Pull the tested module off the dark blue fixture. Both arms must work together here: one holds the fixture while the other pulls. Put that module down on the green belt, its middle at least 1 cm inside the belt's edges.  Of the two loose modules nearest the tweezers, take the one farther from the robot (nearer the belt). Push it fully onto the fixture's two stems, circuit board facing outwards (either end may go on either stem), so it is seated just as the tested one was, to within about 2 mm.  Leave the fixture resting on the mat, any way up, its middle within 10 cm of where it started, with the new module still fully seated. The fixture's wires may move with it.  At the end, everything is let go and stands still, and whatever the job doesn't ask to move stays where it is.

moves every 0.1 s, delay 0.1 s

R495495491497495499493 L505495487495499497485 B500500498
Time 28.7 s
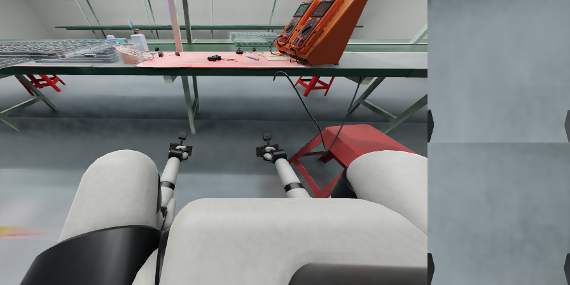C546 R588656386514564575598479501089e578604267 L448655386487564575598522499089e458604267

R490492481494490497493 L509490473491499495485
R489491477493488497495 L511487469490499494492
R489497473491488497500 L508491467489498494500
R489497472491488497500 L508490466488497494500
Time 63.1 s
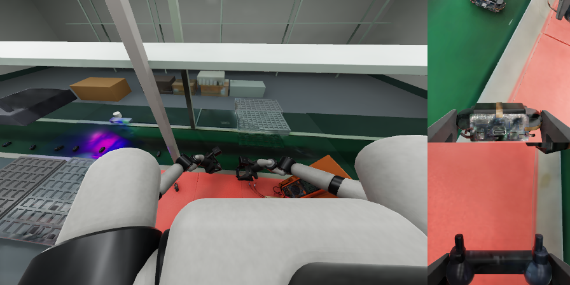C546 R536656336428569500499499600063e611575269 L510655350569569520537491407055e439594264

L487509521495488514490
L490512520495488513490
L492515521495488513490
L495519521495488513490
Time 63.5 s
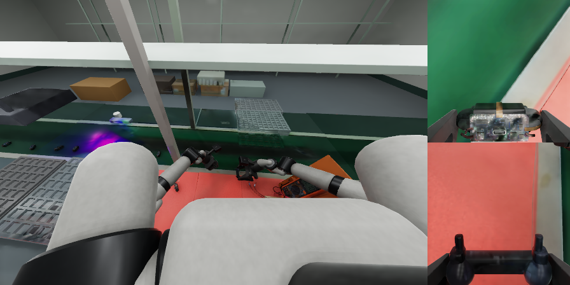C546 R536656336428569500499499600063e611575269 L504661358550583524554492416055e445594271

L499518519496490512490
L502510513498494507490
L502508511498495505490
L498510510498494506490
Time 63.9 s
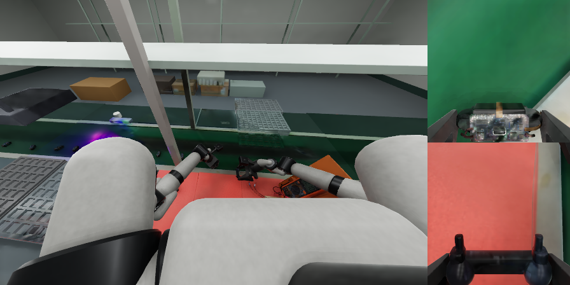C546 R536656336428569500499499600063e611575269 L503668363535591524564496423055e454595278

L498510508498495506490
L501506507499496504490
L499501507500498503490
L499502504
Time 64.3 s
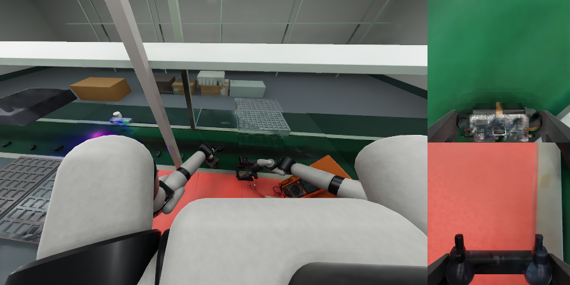C546 R536656336428569500499499600063e611575269 L503673365527593524568499427055e460595282

L498504504500499501490
L499506503499498501490
L499505504
L499505503
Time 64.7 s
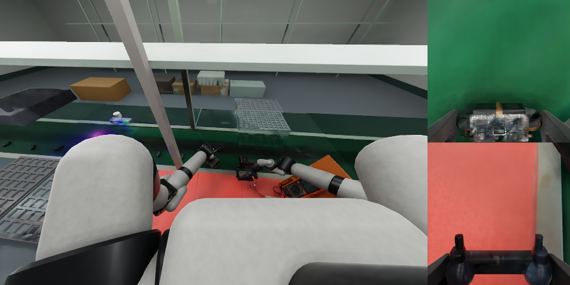C546 R536656336428569500499499600063e611575269 L503675366525594523569499428055e462594283

L497504501
L500500500 B500500500
L500500500500500500490
hold
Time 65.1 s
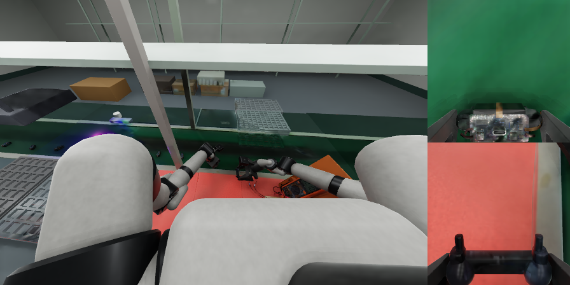C546 R536656336428569500499499600063e611575269 L503675368525594524570500428055e463594284

hold
hold
hold
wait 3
L500499500500500500517
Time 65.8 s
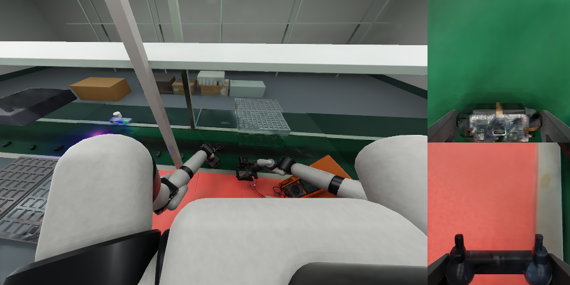C546 R536656336428569500499499600063e611575269 L503675368525594524570500428055e463594284

L500499500500500500517
L500499500500500500516
hold
hold
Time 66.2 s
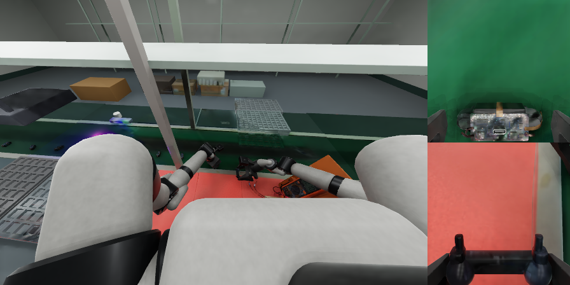C546 R536656336428569500499499600063e611575269 L503675368525594524570500428071e462594284

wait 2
L497484487
L494468473
L494473464500499500500
L493490461
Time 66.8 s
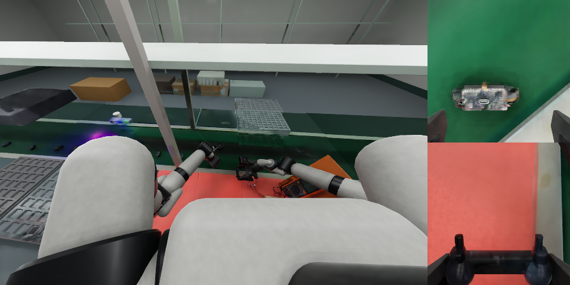C546 R536656336428569500499499600063e611575269 L503665363526593526569500428071e457595279

L497498456497498501500
L500499470
L501495474
L500493468500499501500
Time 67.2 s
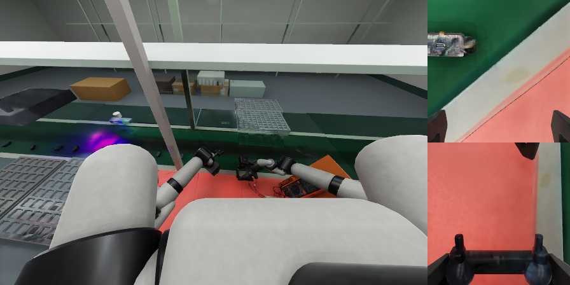C546 R536656336428569500499499600063e611575269 L502663349525594524571499429071e451599269

L501492460
L501499468
L500499470498499501500
L499496467
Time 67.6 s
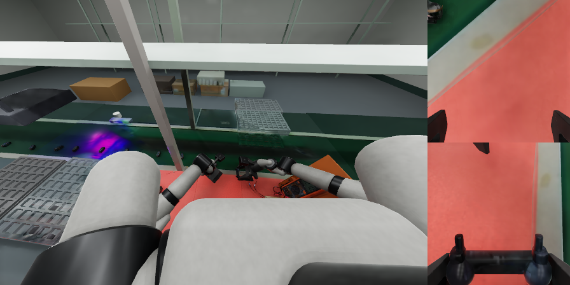C546 R536656336428569500499499600063e611575269 L502661338525594525571500430071e448601260

L501495460500498500500
L499501468
L499502470e493499480
L498501468e491497478
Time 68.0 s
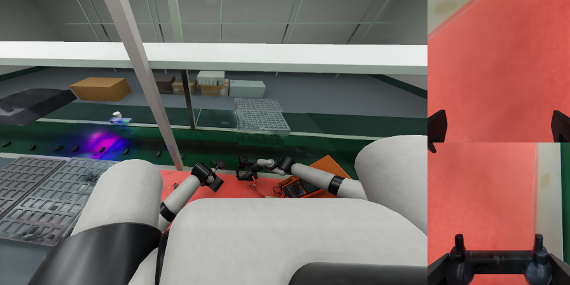C546 R536656336428569500499499600063e611575269 L503659325524594525573499431071e447602250

L499501461499499500500
L499505469
L499504471
L498502469501499501500
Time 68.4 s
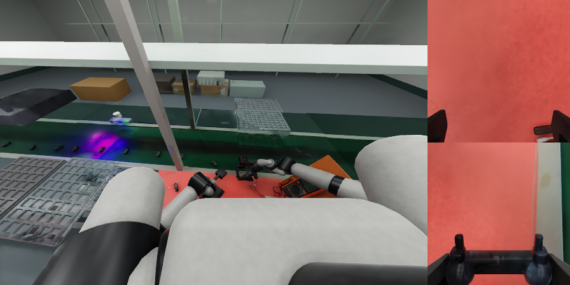C546 R536656336428569500499499600063e611575269 L503660313525594524573498432071e444602240

L499503463
L499505469e492493481
L499501477499499501500e492492488
L499499481
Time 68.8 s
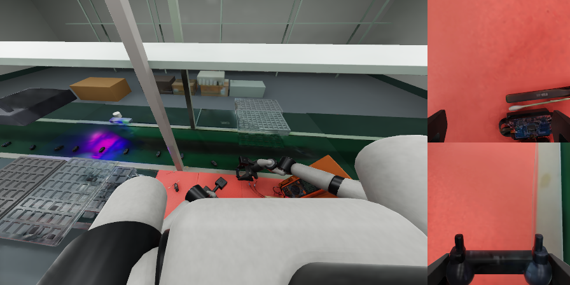C546 R536656336428569500499499600063e611575269 L503662302523594525574499433071e442600231

L500500481
L500502481
L500500486500499500500
L500499489
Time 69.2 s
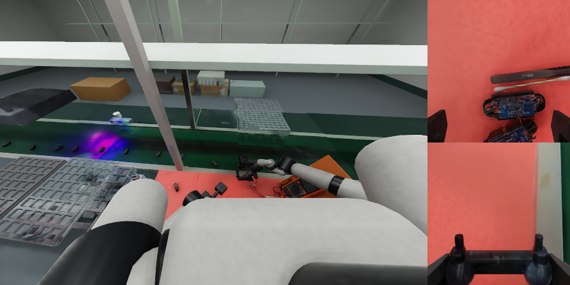C546 R536656336428569500499499600063e611575269 L502662296523594525575500433071e439597229

L501499489
L500499491
L500499491
L501499490
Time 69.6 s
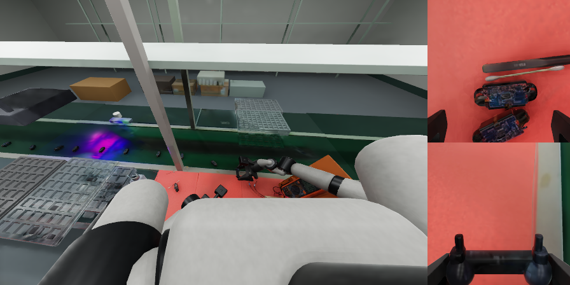C546 R536656336428569500499499600063e611575269 L502662293522594526575500434071e436595229

L501499492
L500499496
L501498498
L501498499
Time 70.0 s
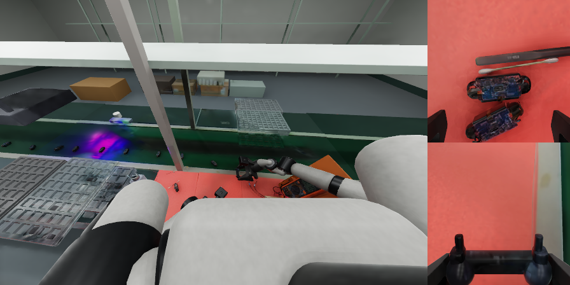C546 R536656336428569500499499600063e611575269 L502663291522594525575500434071e435595229

L501498499
L501498499
L501498499
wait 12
L501507502500496500500
L502514503500493500500
L503517503500492500500
L502512505501493500500e524512482
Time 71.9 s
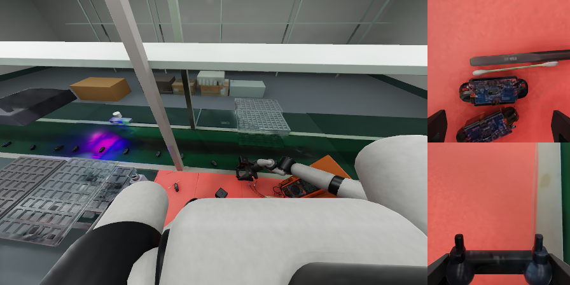C546 R536656336428569500499499600063e611575269 L503666290522594526578499438071e438596227

L501508506501496500500e522510484
L503507501
L503507502
L501508503500499501500
